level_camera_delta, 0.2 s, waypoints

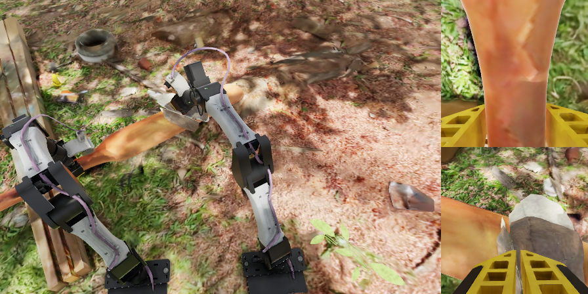R -170 680 671, -65 62 44, 56 0 83, 4. L -495 753 446, 11 97 20, 61 9 -79, 47. Camera 918, -1 82 57, 100 1 0

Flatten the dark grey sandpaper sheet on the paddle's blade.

R481516509500501500498 L500500500500500500492
